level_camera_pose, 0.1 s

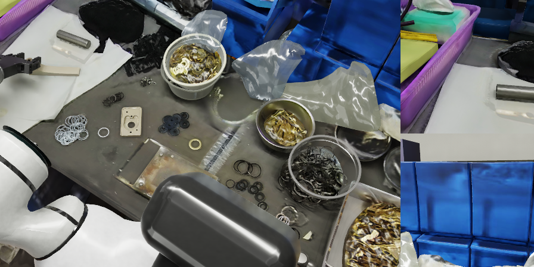R 471 724 258, 30 25 92, 95 -2 -31, 64. L -423 867 711, 23 60 77, 96 0 -29, 41. Camera 919, 0 87 50, 100 0 0
R618681314530525592595498469064 L394717428523560577596500471041

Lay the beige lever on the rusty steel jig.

L394716428523560577596500471040
